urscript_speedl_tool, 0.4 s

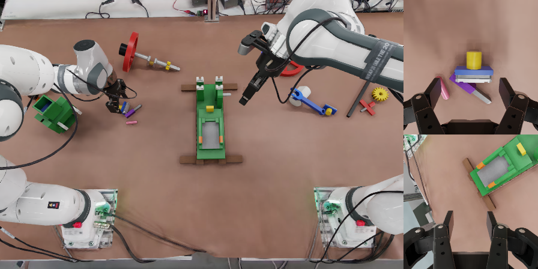R 121 674 353, -38 87 -32, 47 47 74, 46. L -386 990 490, 5 99 -13, 17 12 98, 78. Camera 1042, -3 94 33, 100 3 0

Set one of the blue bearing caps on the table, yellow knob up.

speedl(in_tool([0.000, 0.000, 0.000, 0.00, 0.00, 0.00]), a=5) # right
rq_move(121) # right
speedl(in_tool([0.000, 0.001, 0.001, 0.00, 0.00, 0.00]), a=5) # left
rq_move(27) # left
